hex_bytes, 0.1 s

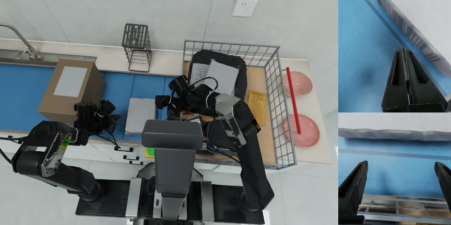R -21 812 357, -58 81 2, 4 1 100, 72. L -227 811 340, 49 67 55, 75 0 -67, 0. Camera 936, 0 91 41, 100 0 0

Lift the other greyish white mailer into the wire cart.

8047F88777F88008145047DC7FE86A7E77EB7FDFFF
